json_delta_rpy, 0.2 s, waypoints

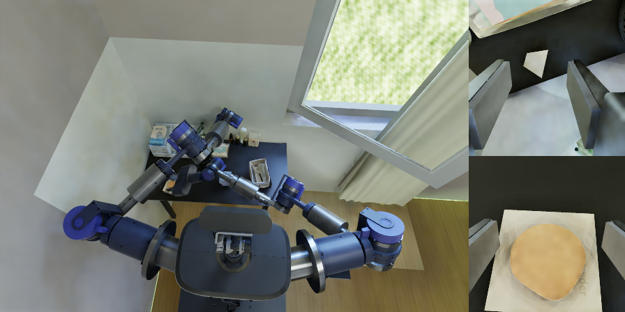R 363 358 51, 13 71 -69, 98 -17 0, 65. L 623 185 53, 5 29 -95, -92 39 7, 36. Camera -174 -6 1301, 50 3 -86, 7 -100 0

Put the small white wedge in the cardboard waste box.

{"left": {"position": {"x": 1.1, "y": 4.1, "z": -22.7}, "rotation": {"roll": -0.1, "pitch": 0.1, "yaw": 0.2}, "grip": 0.39}}
